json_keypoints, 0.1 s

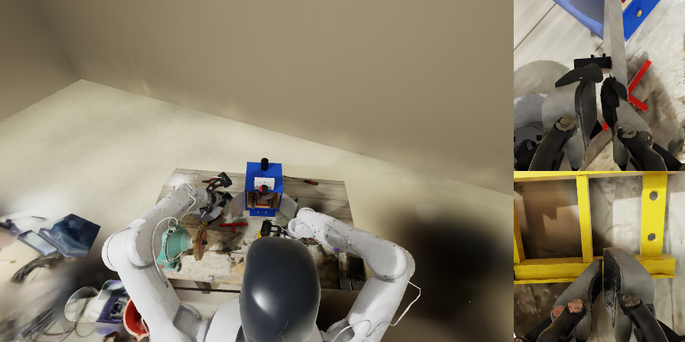R 400 -42 81, 1 43 -90, 99 -15 -7, 0. L 546 202 189, 48 -52 -71, -73 -68 0, 0. Camera -42 31 1106, 65 4 -76, 9 -100 2
{"right": {"points": [399.3, -93.9, 189.3, 390.2, -40.6, 81.7, 409.9, -43.7, 80.4]}, "left": {"points": [488.4, 264.6, 274.3, 538.8, 195.6, 189.5, 553.4, 209.2, 189.5]}}

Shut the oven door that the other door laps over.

{"right": {"points": [411.4, -113.4, 206.0, 406.2, -57.8, 99.3, 425.8, -61.5, 98.2]}, "left": {"points": [472.2, 251.4, 272.2, 528.6, 185.5, 188.7, 542.2, 200.1, 188.8]}}
